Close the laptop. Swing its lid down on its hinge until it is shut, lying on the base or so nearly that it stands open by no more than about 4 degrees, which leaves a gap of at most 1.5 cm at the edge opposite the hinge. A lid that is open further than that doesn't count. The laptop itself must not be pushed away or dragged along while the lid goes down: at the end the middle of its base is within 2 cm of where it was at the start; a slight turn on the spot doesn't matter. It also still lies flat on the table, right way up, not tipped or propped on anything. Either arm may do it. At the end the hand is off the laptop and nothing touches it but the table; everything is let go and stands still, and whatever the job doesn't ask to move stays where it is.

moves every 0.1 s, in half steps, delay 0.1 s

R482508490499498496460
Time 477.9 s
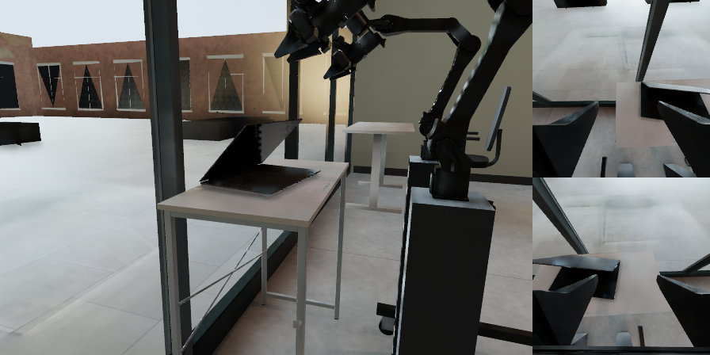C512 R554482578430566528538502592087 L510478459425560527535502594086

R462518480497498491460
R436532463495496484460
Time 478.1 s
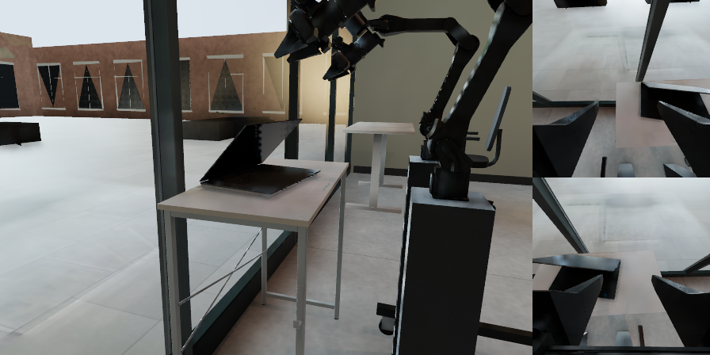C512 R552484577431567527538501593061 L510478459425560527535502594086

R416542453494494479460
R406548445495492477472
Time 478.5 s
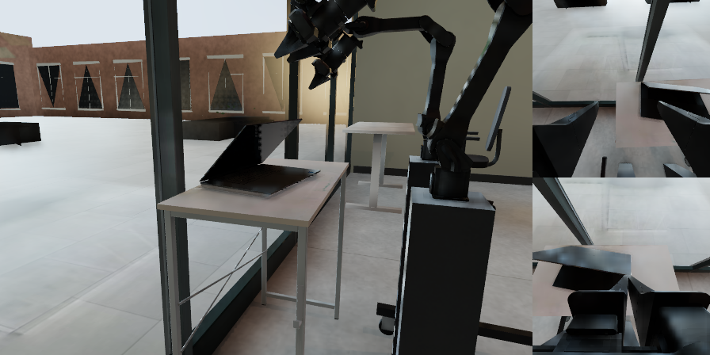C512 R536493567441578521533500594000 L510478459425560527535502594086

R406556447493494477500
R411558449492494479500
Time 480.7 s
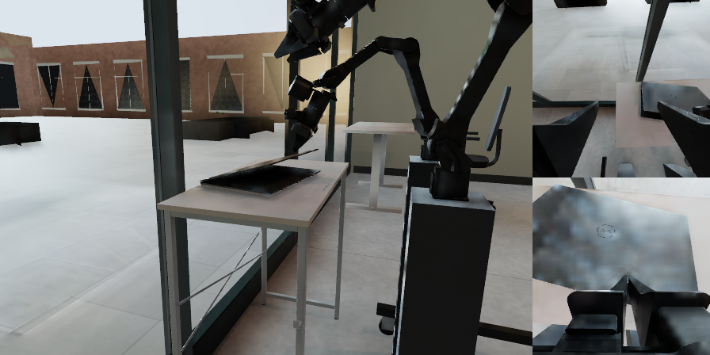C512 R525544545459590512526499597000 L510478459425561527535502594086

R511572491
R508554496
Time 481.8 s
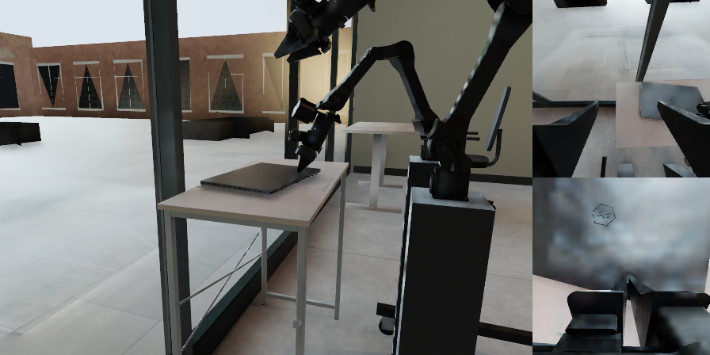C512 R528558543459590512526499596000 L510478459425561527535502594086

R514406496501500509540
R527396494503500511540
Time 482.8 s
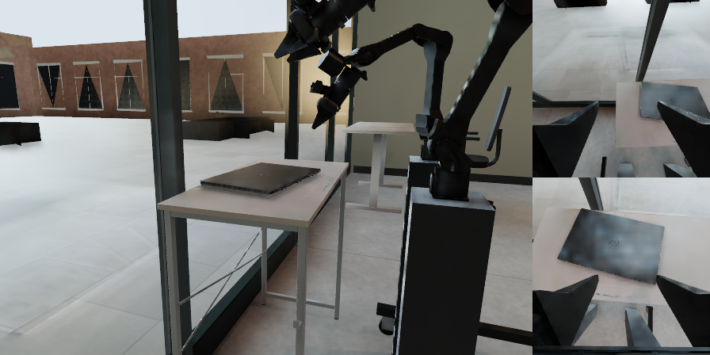C512 R540522539448584515526499597085 L510478459425561527535502594086

hold
hold
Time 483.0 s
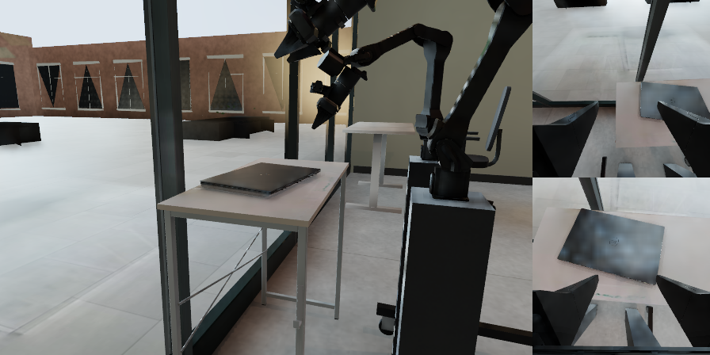C512 R540522539448584515526499597085 L510478459425561527535502594086

hold
hold
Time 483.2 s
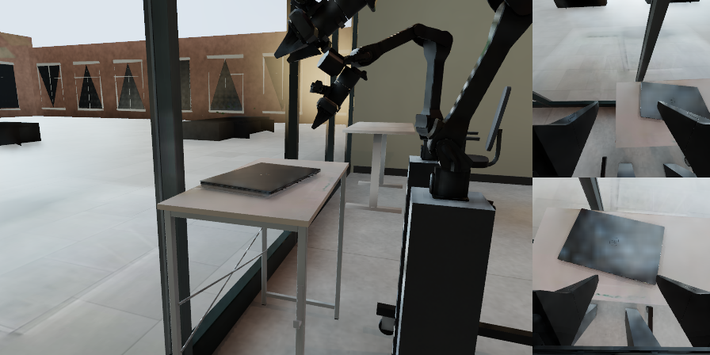C512 R540522539448584515526499597085 L510478459425561527535502594086

hold
hold
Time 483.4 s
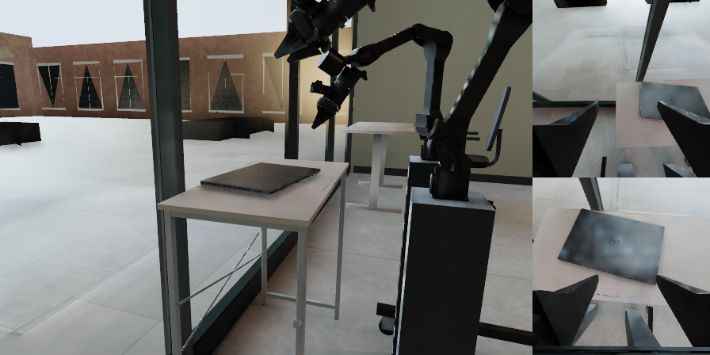C512 R540522539448584515526499597085 L510478459425561527535502594086

hold
hold
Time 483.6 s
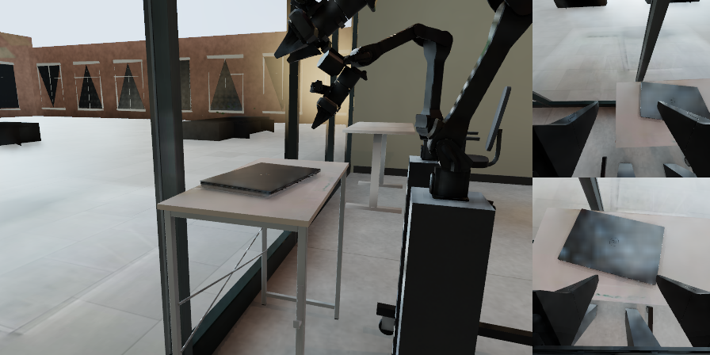C512 R540522539448584515526499597085 L510478459425561527535502594086

hold
hold
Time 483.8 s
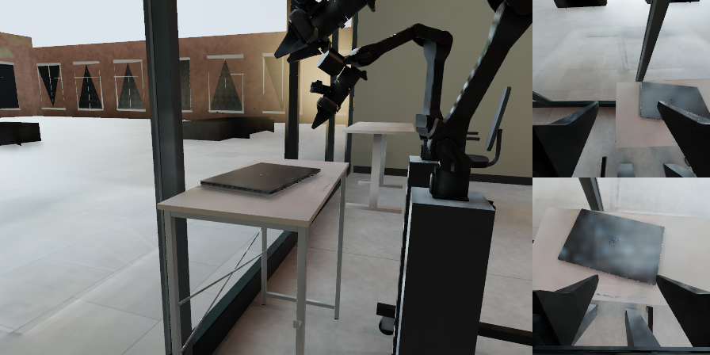C512 R540522539448584515526499597085 L510478459425561527535502594086

hold
hold
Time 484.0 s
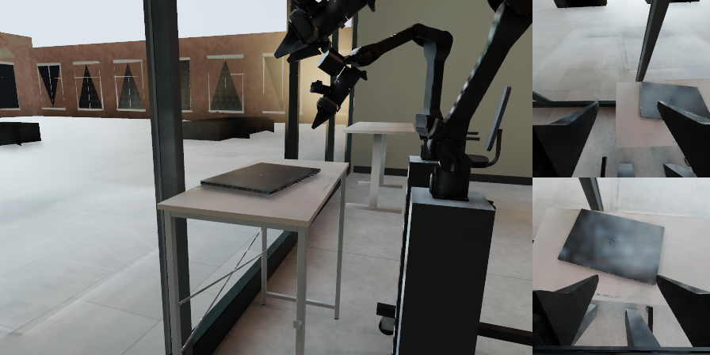C512 R540522539448584515526499597085 L510478459425561527535502594086

done
